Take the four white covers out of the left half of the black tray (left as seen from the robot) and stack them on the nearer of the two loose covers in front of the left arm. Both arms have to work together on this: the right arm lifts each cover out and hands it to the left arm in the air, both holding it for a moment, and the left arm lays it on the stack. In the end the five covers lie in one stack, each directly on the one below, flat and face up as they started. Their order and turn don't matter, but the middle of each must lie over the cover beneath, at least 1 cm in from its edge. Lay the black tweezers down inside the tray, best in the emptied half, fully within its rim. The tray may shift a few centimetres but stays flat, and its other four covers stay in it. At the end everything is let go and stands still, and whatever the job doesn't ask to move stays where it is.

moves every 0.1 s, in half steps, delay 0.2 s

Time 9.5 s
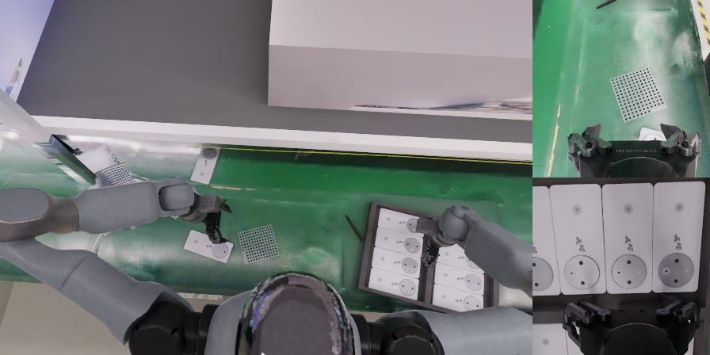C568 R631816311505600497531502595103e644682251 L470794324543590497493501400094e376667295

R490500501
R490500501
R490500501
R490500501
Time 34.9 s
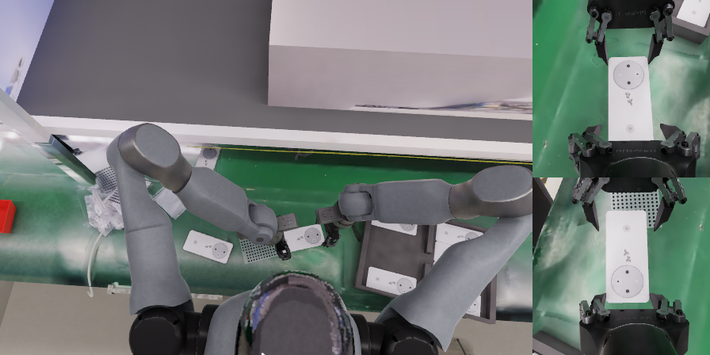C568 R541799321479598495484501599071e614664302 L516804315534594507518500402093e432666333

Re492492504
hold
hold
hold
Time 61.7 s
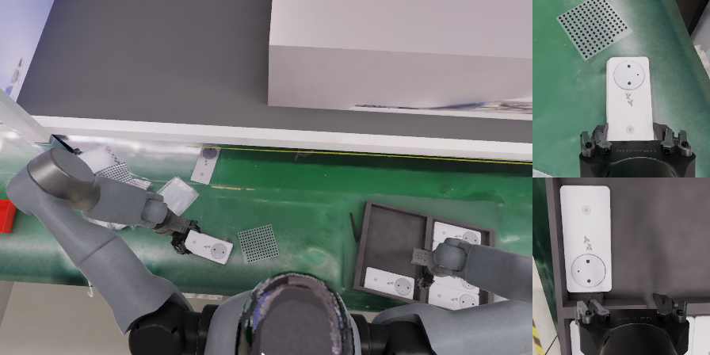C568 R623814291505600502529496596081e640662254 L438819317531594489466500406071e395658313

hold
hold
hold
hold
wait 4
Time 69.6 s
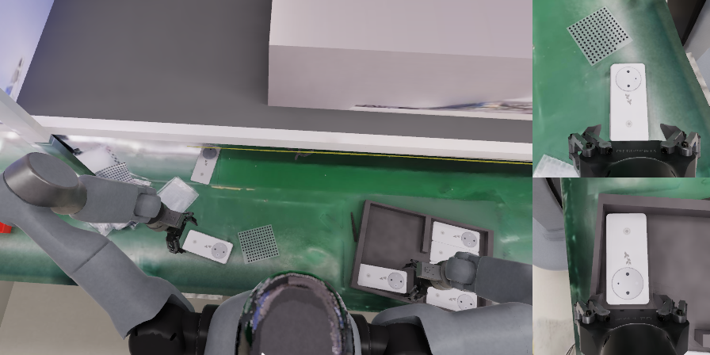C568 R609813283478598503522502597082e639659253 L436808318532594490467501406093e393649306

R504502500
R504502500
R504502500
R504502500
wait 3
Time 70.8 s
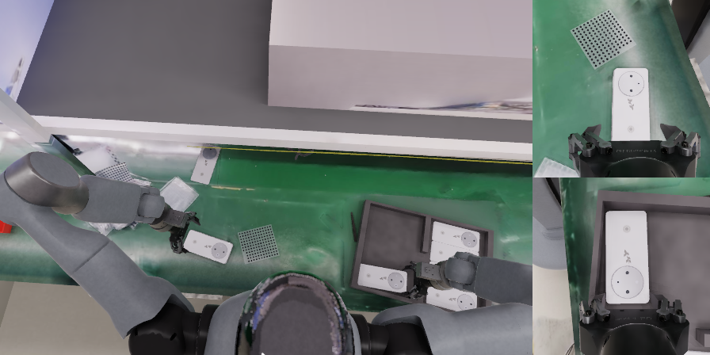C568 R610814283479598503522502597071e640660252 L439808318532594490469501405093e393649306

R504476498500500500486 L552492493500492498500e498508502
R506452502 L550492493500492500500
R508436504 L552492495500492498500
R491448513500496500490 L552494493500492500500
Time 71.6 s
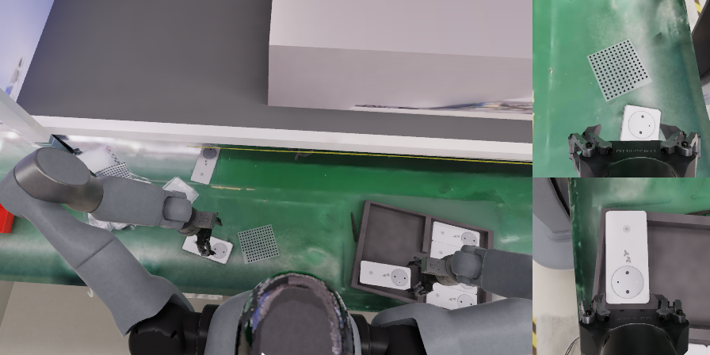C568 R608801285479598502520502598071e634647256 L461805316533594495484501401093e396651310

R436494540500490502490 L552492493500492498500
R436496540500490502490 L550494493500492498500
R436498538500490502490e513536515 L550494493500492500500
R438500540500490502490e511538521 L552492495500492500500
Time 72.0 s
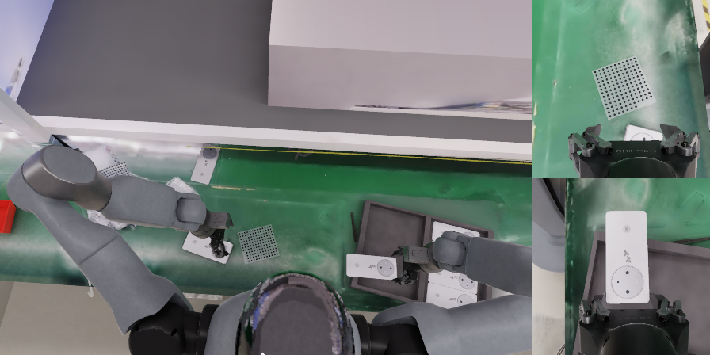C568 R598800292479598501514502599071e634649258 L470803316534594497490501401093e397653312

R438500542500490502490 L552492493500492500500e513518519
R438498542500490500490 L550494493500492500500e517516519
R440498540500490500490 L550492493500492498500
R440500540500488502490 L550492495500492500500
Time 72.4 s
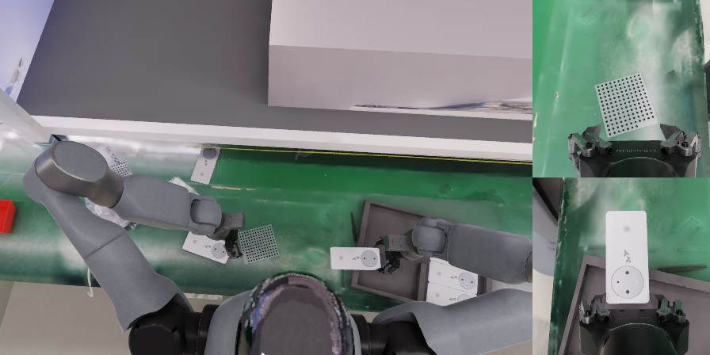C568 R584799301479598499506502600071e635656265 L481802315534594500498500400093e401657317

R444502539500488500490 L550494495500492500500
R444500541502490500490e479516557 L550494495502492500500
R442500542502490500490e477516553 L548494495500492500500e554494527
R442500540500490500490 L552496493500492498500e562492526
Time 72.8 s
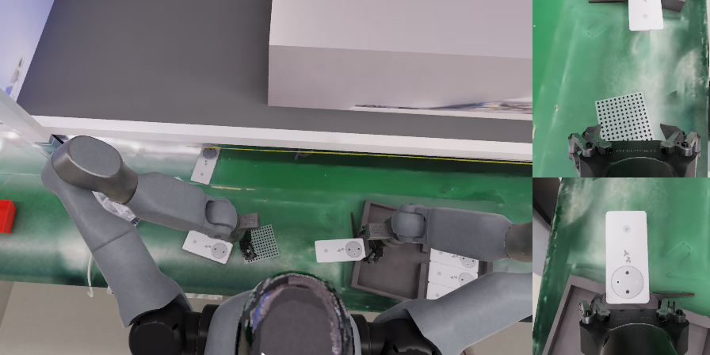C568 R573799309479598498498502600071e631658277 L492800314534594502505500400093e407659322

R442500540500490500490 L548498503502492500500
R442500538500490500490 L548504501500492500500
R440500536500490500490 L551506507502492500500
R465500520500494500490 L528506504e541498514
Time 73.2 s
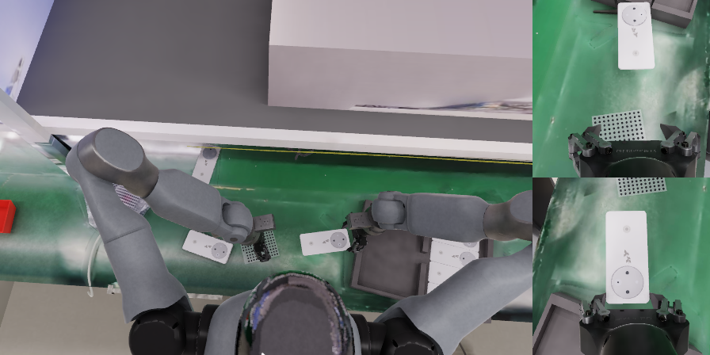C568 R561799317479598497491502600071e625660289 L502800313534594504512500401093e417660327

R467500510500494500490 L524508505500496500500e541496512
R460500506500494500490 L525512509500494502500
R456498509500494500490 L529510510502494500500
R476500505 L516506507
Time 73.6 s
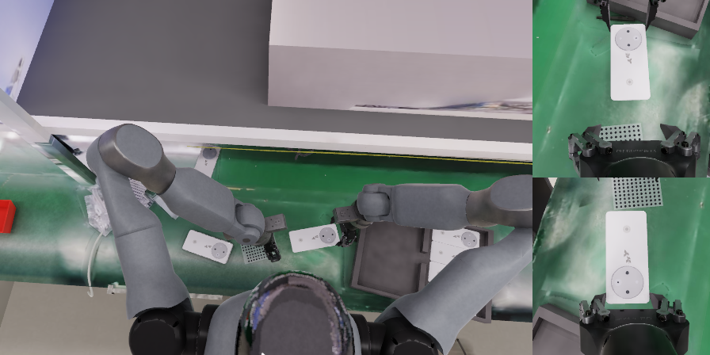C568 R554799321479598495487502599071e620661296 L508801313534594505516500401093e424661330

R480500501 L512506505
R480500497 L514506505
R476498495 L514506505
R480498493 L512506505
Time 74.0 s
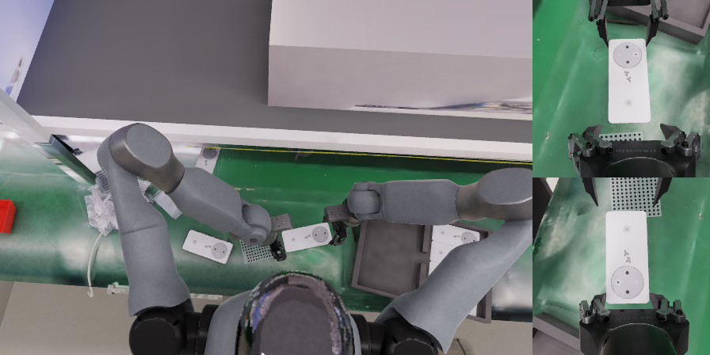C568 R547799322479598495485502599071e616662300 L513803314534594506519500402093e428664332

R484498495 L510504505
R486500497e479488513 L508504506
R486500497e477486515 L506504504
R490498497 L506504504
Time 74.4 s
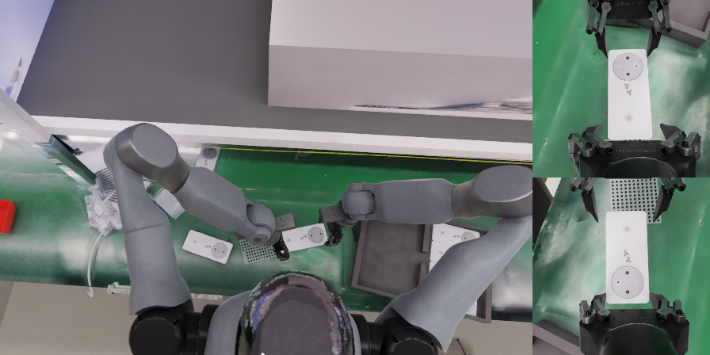C568 R543799321479598495485502599071e614662302 L515804315534594506519500402093e431665332

R490498497 L508502504
R492498498 L504502504
R496500498
Re490492505
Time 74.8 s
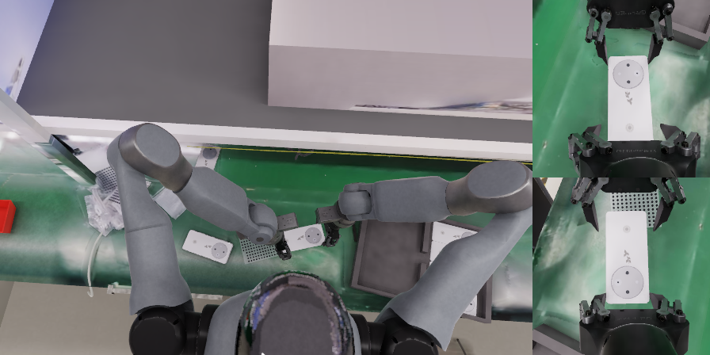C568 R541799321479598495484502599071e611661304 L516804315534594507519500402093e432666333

Re490492505
hold
hold
hold
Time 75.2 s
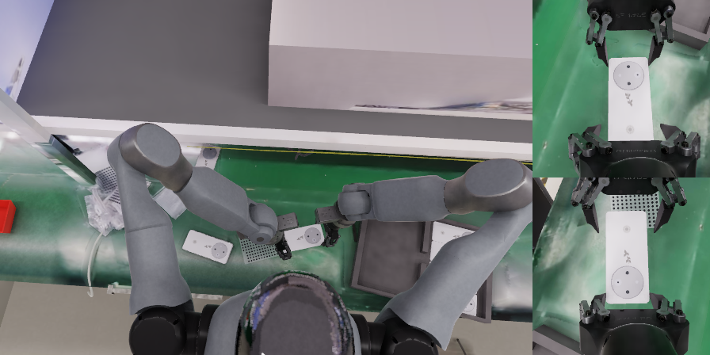C568 R541799321479598495484502599071e610660305 L517804315534594507519500402093e432666333

hold
L500500500500500500462
L500500500500500500462
L500500500500500500472
L500500500500500500486
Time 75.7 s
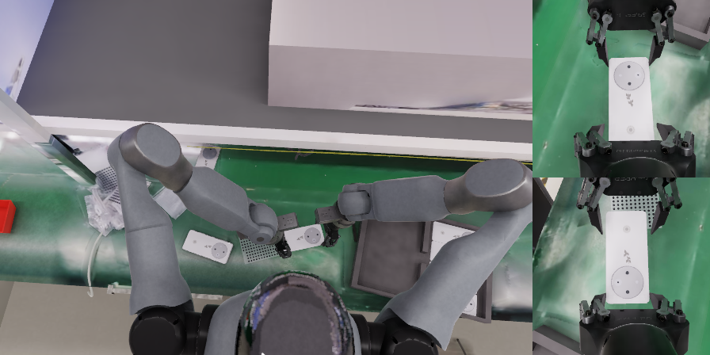C568 R541799321479598495484502599071e610660305 L517804315534594507519500402077e432666333

L500500500500500500486
L500500500500500500486
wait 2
R500500500500500500514
R500500500500500500511
R500500500500500500508
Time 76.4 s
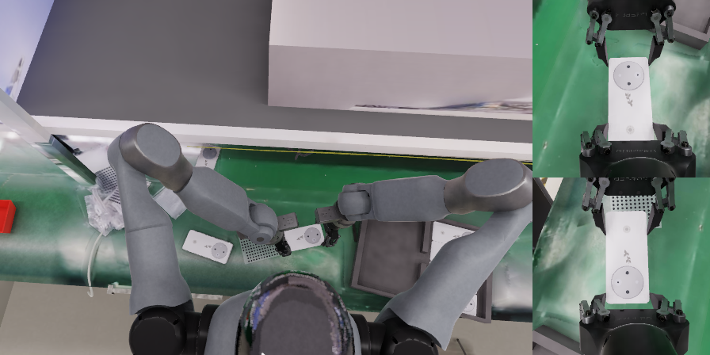C568 R541799321479598495484502599072e610660305 L517804315534594507519500402070e432666333

hold
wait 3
R508498502500510500500 L480502497500504500490
R514498503500520500500 L460504494500508500490
R522498505500528498500 L441504490498508500490
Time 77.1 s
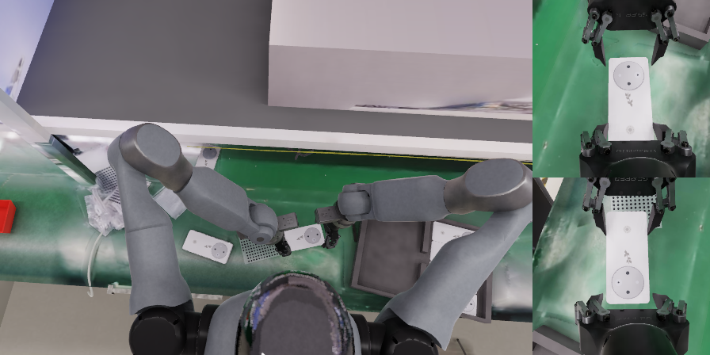C568 R541799321479598495484502599081e610660305 L517804315534594507519500402070e432666333

R526498504500534498500e517494483 L435504488498510500490
R526498504500534498500e513490483 L431506488500512500490
R530498504500532498500 L433506486500512500490
R528500504500534498500 L431504484498512500490
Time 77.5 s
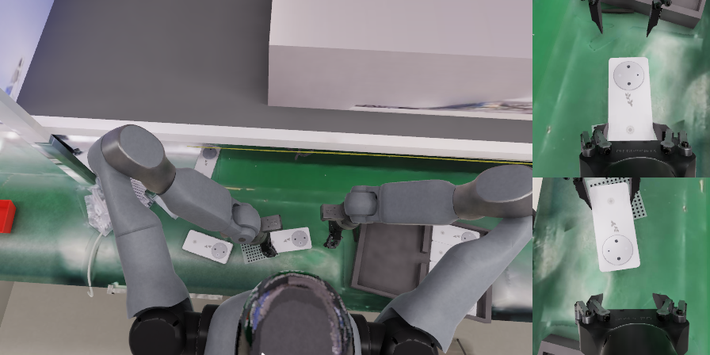C568 R545798322479598499507502600081e614660301 L504806314534594504510501401071e423663330

R528500504498534498500e507490488 L431504486498512500490
R524500503498534500500e498482494 L431504488498510500490
R531502508500534498500 L433504488498510500490
R528504504500534498500 L433506490500512500490e452490471
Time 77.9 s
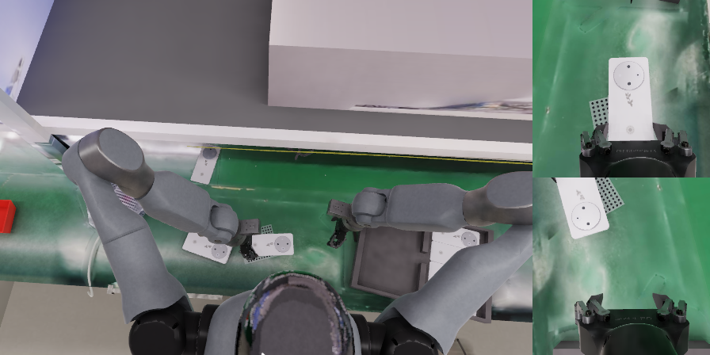C568 R551798322480598503533503594081e618659297 L489807312534594501500501400071e414659325

R528504502500534498500e502490494 L433506488500512500490e450492469
R524504501498532498500e492482500 L433504486498510500490
R530504504500532496500 L433504488498510500490
R528504504500534498500 L431506492500510500490
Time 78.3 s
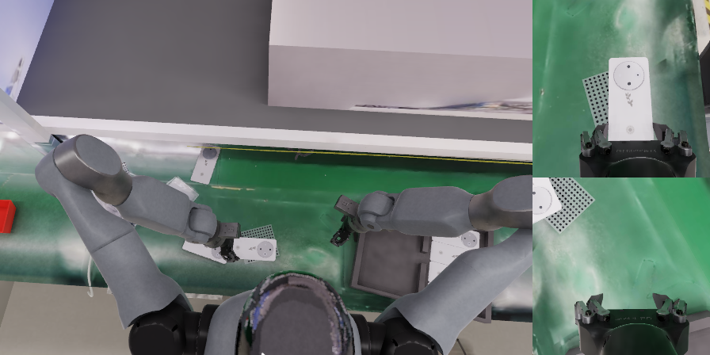C568 R556799323483598507556504583081e620658295 L475808310534594498491501400071e405656320

R526504500498534498500e502492494 L431506492500510500490
R526506500498534498500e494488500 L431504492498510500490
R530504504500532498500 L431506492500512500490e466492468
R530504504500532498500 L430506494500512502490e464494468
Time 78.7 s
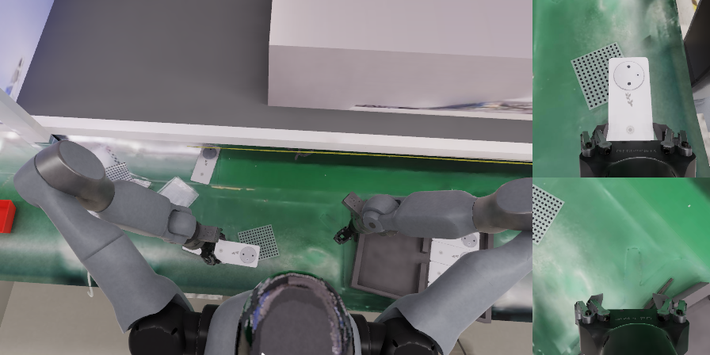C568 R562800324487599510575503566081e621658293 L461809308534594494482501402071e400653314

R526504504500534498500 L431506492498510500490
R522504503500530498500e506500494 L440504498500510500490
R518504501500524500500e502498498 L446504495500506502490
R518504501500520500500 L458502497500506500490
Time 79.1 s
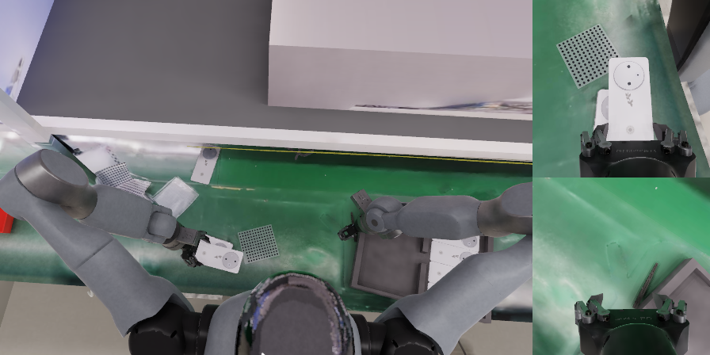C568 R567800325491599513588502547081e622658291 L448810306533594491474501404071e394651309

R512502503500512498500 L476502497
R510502503500510498500 L480502499500502500490
R508502504500510500500 L482500495500504500490
R508502504500510500500 L480502497
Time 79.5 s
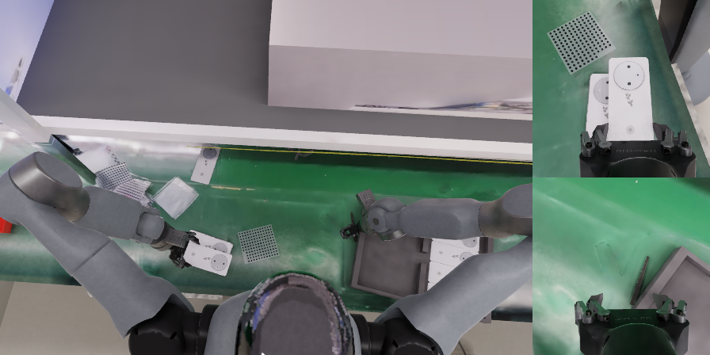C568 R570801325493599513594502533081e623658290 L439811305532594490469501405071e393650307

R508502504500510500500 L486500499500502498490e487502489
R506500504500508500500 L486500499e487502489
R506500502 L488500499500502500490
R504500504502506500500 L490500499
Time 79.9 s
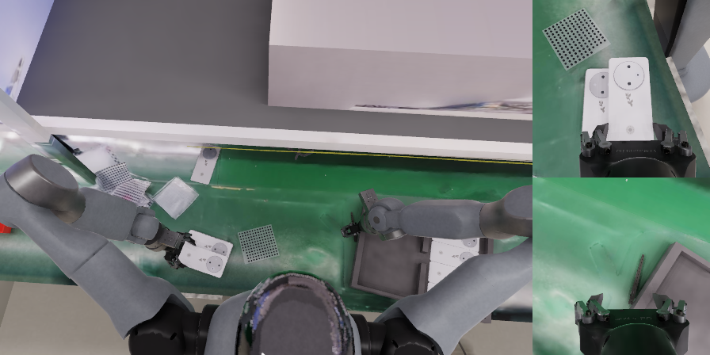C568 R572801325494599513596502527081e624658290 L435812305532594489467501406071e392650306

R506500504500506500500 L492500498
R504502500500506500500 L490500499500502500490
R504502502 L494500498
hold
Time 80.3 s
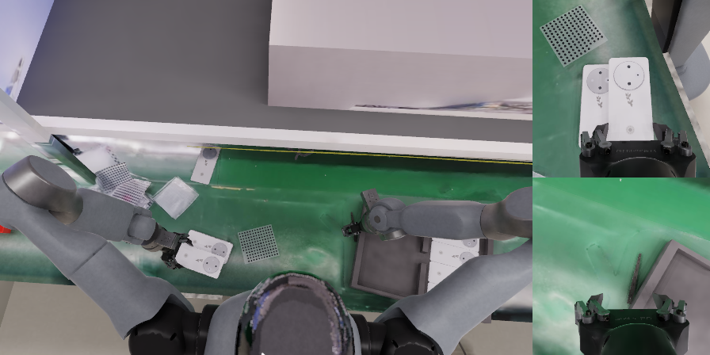C568 R573801325495599514597502524081e624659289 L433812304532594489466501406071e391650305

hold
hold
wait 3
R500504508500506496460 L505502510
R503508516500514492460 L509502519
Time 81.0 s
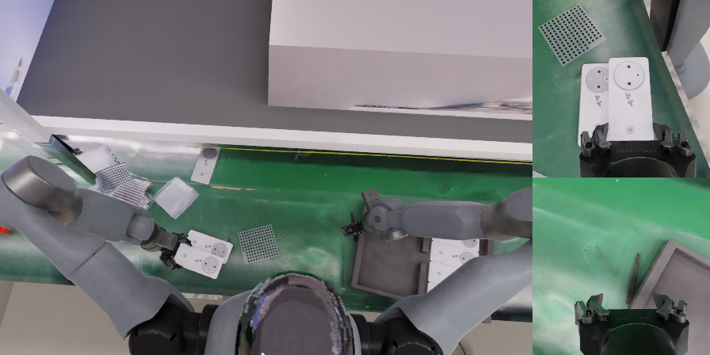C568 R573802325495599514598502522081e624659290 L432812304532594489465501406071e391650305

R501512524501518488460 L514504527
R504516528503522486475 L514506531
R502518528503522486487 L514506533
R502518528501522486495 L514506533
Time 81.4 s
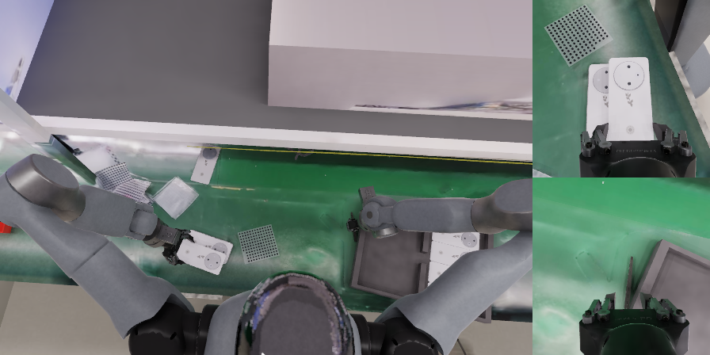C568 R574803328504599515599495510035e621661295 L434812308532594489466501406071e392651306

R499528520500512492500 L512506529
R499534514e497538514 L509508521e498514506
R502534506e506536506 L507506516e496512502
R500528504 L505506514
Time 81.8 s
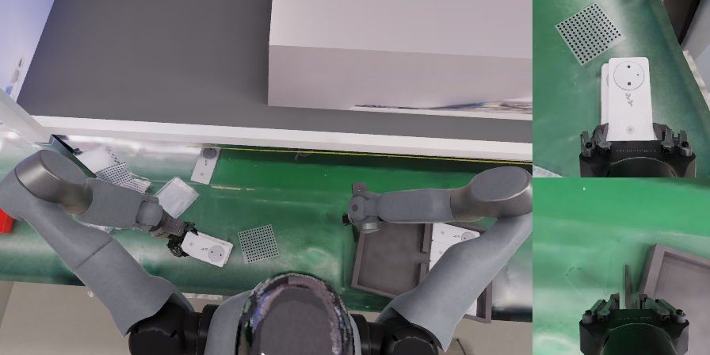C568 R573808333513598514599487498027e615666302 L437814315532594489465501406071e394653309

R500514504 L502504508
R500508504 L502508504
R500508504 L502512502
R500510504 L502514504
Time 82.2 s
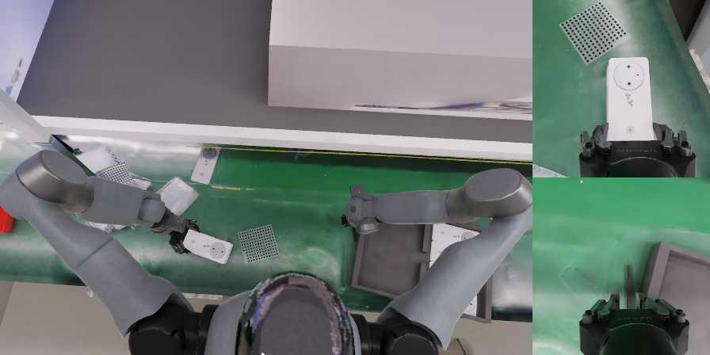C568 R574813333513598514599487498027e616671304 L438815317532594489465501406071e393654310

R500510504 L502512504
R500508504e506514498 L502512504
R500506502e508512496 L500508504
R496504502501500516500 L500508502
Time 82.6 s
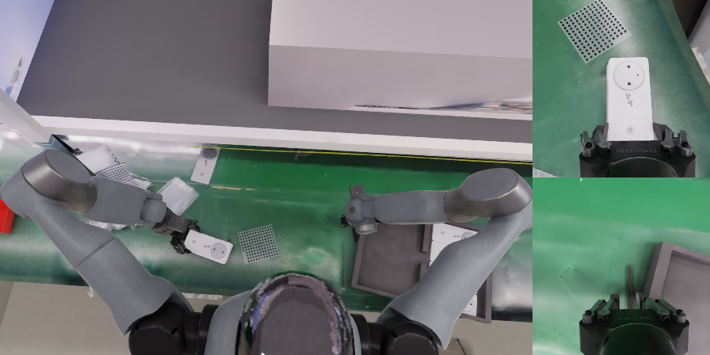C568 R574815333513598514599487498027e616672303 L438817317532594489465501406071e394657311

R492504502502500532500 L502508502
R506502502501502520500 L502506500
R510500501
hold
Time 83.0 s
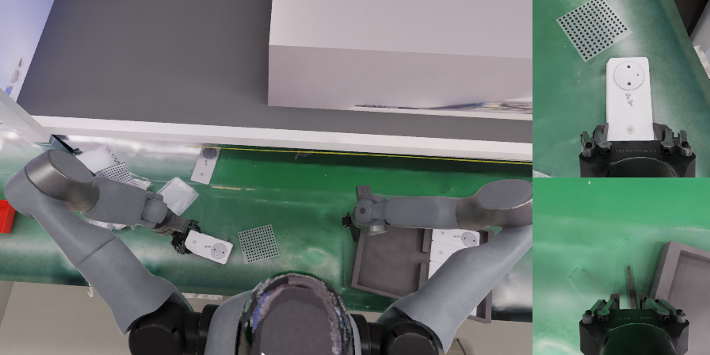C568 R572816333500599515600501498027e622674298 L438819317532594489465501406071e394658312

hold
hold
R502500502500500500474 L500500500500500500524
R502500502500500500474 L500500500500500500524
R502500500500500500484 L500500500500500500518
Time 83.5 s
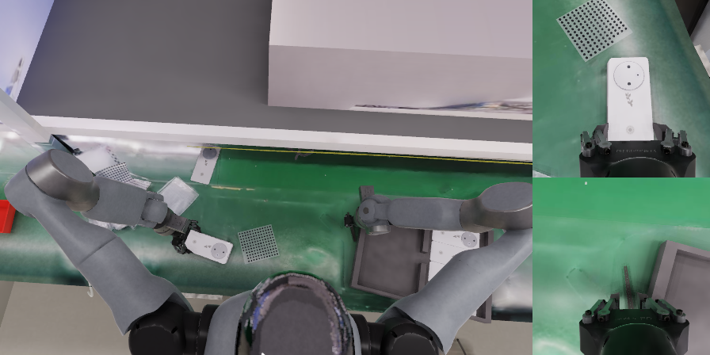C568 R573816333499599515600502498027e623674297 L438819317532594489465501406071e394658312

R500500500500500500493 L500500500500500500505
R500500500500500500493
R500500500500500500493
hold
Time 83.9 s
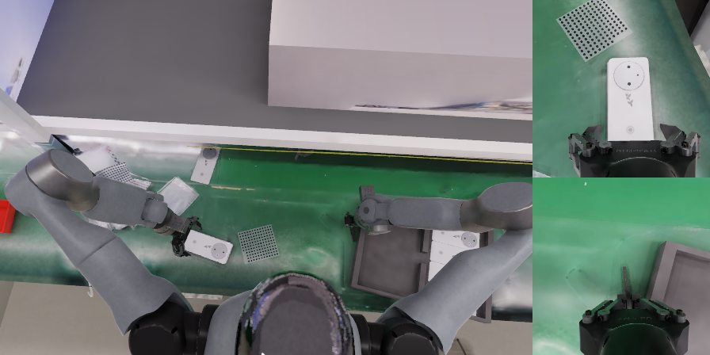C568 R573815334499599515600502498008e623673297 L438819317532594489465501406093e394658312

L500496500
L500490500
R500492500 L498476500
R500484500 L494464498
R500466498 L494450500
R500452496 L492442498
R498448500 L496464498e486474471
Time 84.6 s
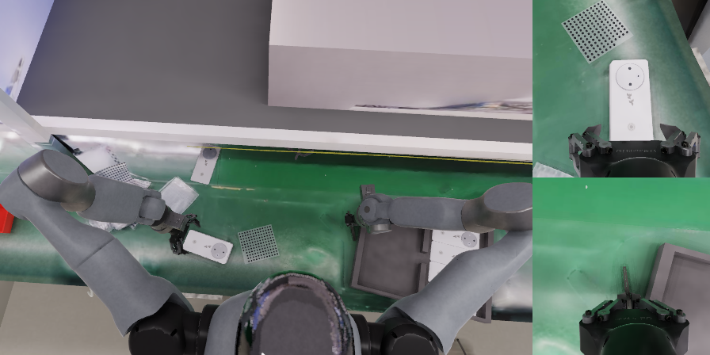C568 R573813334499599515600502498008e623672295 L437813318532594489465501406093e393653309

R500452498 L500490496e487496485
R525466490 L500500496
R549476485
R563490480
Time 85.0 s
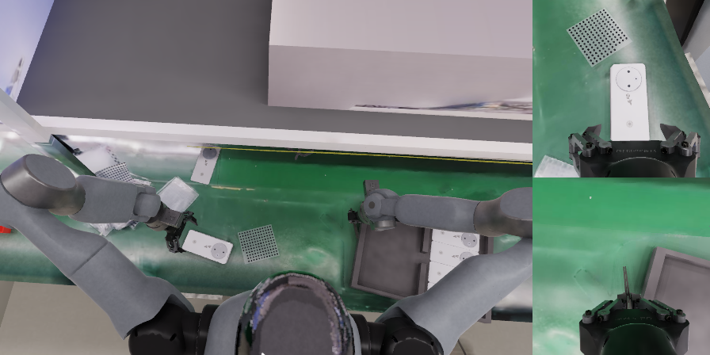C568 R574803333499599515600502498008e626666290 L436807318532594489466501406093e392649305

R563498482
R565502480
R567502482
R567504482
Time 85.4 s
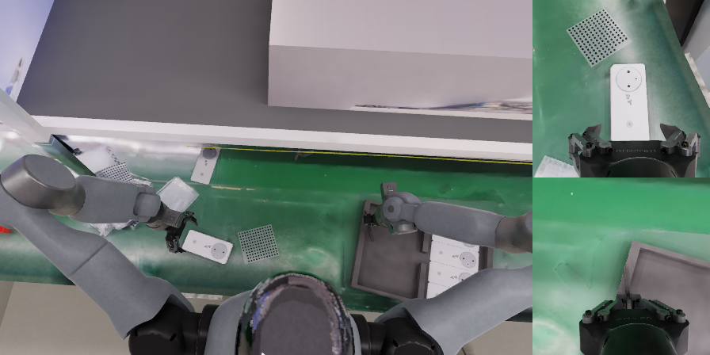C568 R585802330498599515600502499008e632664280 L436807318532594489465501406093e392649305

R565506482
R540502492
R532512494
R532520492e496494506
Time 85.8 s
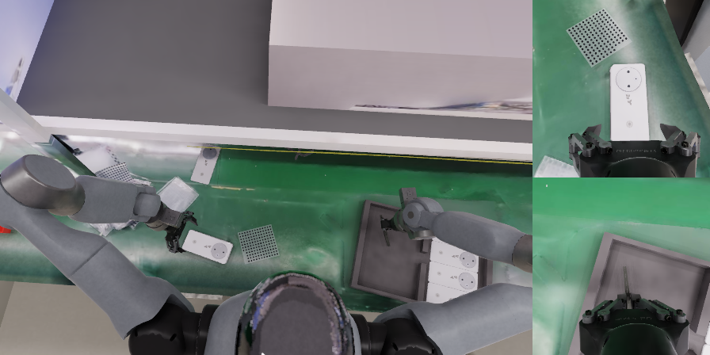C568 R599802326499599515600502499008e637665268 L436807318532594489465501406093e391649305

R535524488e493492512
R522512495
R510514499
R502520502
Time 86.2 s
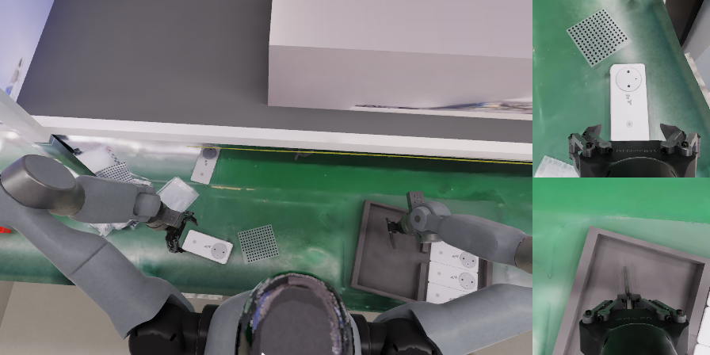C568 R604806325498599515600502498008e637665268 L436807318532594489465501406093e391649305

R502522500e490502529
R500518500e490500527
R502514498
R502514498
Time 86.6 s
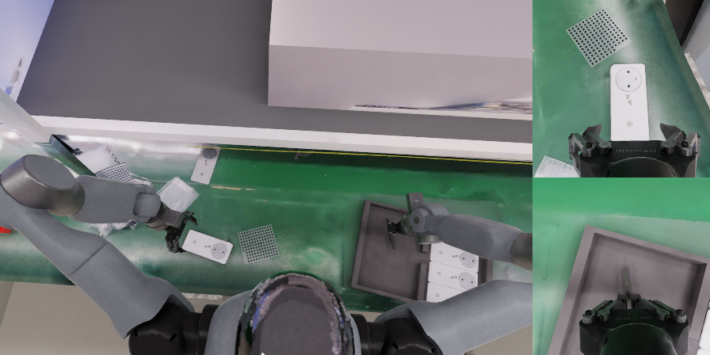C568 R605809325498599515600502498008e636665271 L436807318532594489465501406093e391649305

R500512500
R500512500
R500510502
R500506502
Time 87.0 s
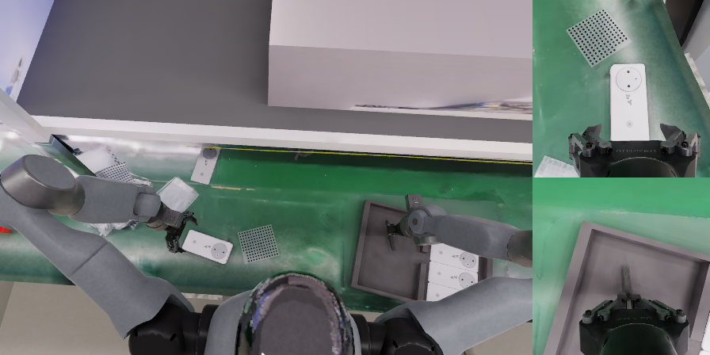C568 R605812324499599515600502498008e636666273 L436807318532594489465501406093e391649305

hold
hold
hold
R500500502500500500527
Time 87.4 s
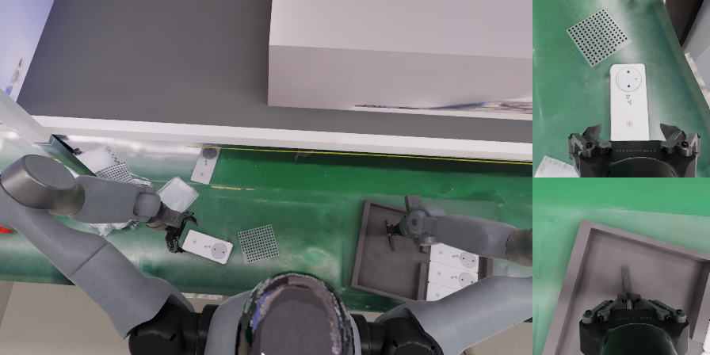C568 R605813324499599515600502498008e635667274 L436807318532594489465501406093e391649305

R500500502500500500527
R500500500500500500522
R500500498500500500507
hold
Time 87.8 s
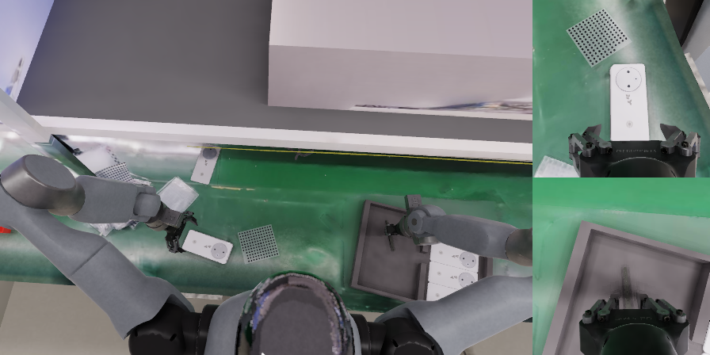C568 R605813325499599515600502498030e635667274 L436807318532594489465501406093e391649305

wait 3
R500498500
R500496502
R500484500
R500474498
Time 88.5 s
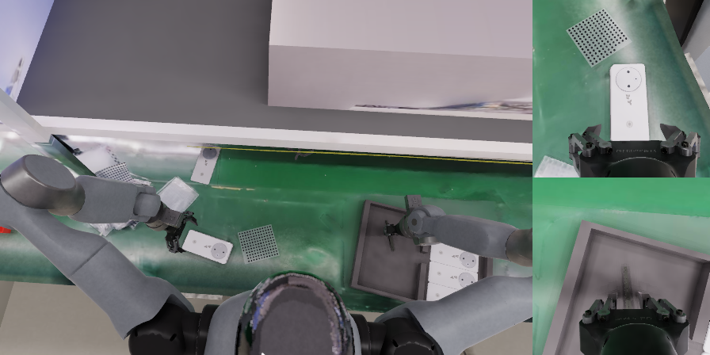C568 R605813325499599515600502498034e635666273 L436807318532594489465501406093e391649305

R498452500
R498434500
R498430504
R498434502e489448479
